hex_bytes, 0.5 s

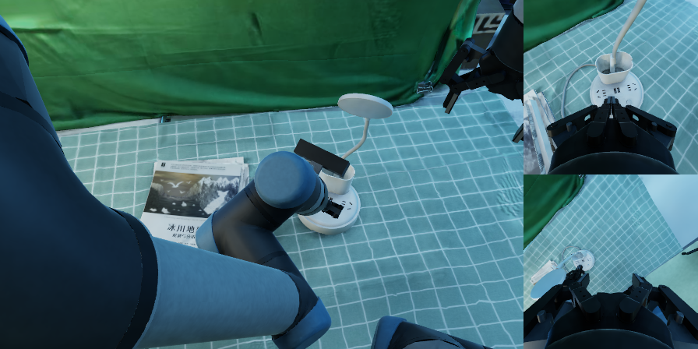R 301 392 377, 0 100 1, 82 0 -58, 85. L 109 674 427, 28 86 42, 83 0 -55, 1. Camera 734, 0 81 59, 100 0 0

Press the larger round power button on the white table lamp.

8008008008008008000037E8802821800800800FF3
